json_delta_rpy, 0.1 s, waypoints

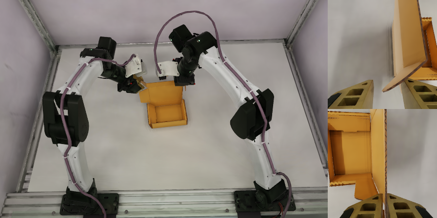R 402 -16 176, 15 27 -95, 98 9 18, 1. L 414 124 145, 7 -69 -72, -99 -11 1, 27. Camera -141 21 943, 49 2 -87, -1 -100 -3

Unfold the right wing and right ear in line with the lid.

{"right": {"position": {"x": 0.0, "y": 0.0, "z": 0.2}, "rotation": {"roll": 0.5, "pitch": 0.3, "yaw": 0.0}, "grip": 0.00}, "left": {"position": {"x": -6.6, "y": -6.9, "z": -6.3}, "rotation": {"roll": -1.7, "pitch": 3.5, "yaw": -1.7}, "grip": 0.30}}
